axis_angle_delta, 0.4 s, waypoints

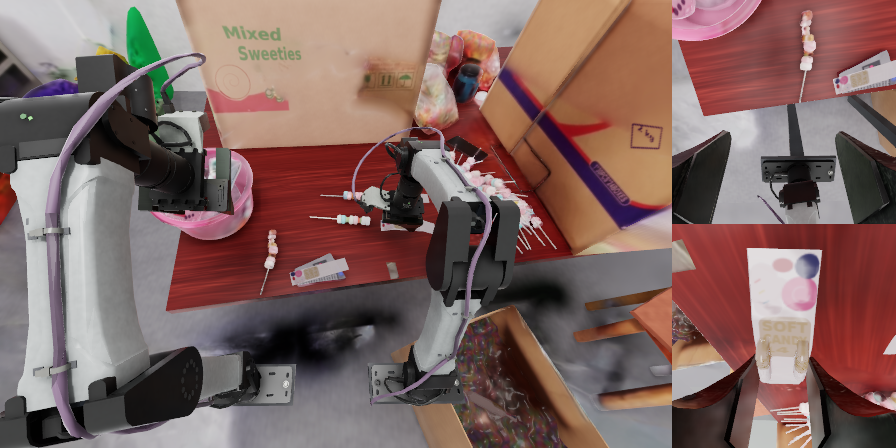R 381 -217 87, -1 0 -100, 100 -8 -1, 37. L 274 230 314, 47 -1 -88, -2 -100 0, 87. Camera 0 0 700, 52 -2 -85, -1 -100 1

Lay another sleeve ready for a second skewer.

right position: 2.5 -0.5 -4.0; rotation: -0.25 -0.33 0.91 1.2; gripper: 3.4
left position: 0.0 0.0 0.0
